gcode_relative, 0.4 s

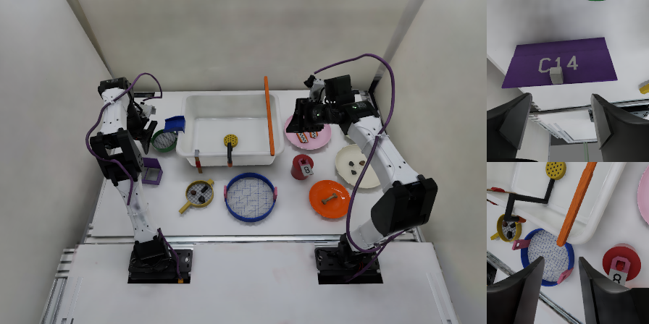R 358 -133 255, 51 55 -66, 38 -83 -41, 39. L 372 415 125, -7 -1 -100, -20 -98 3, 68. Camera -201 36 959, 52 0 -85, -1 -100 0

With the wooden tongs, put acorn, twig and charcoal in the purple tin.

T2 G91 G1 X-6.7 Y-32.2 Z17.4 A-3.0 B-3.6 C-13.5 S68.0
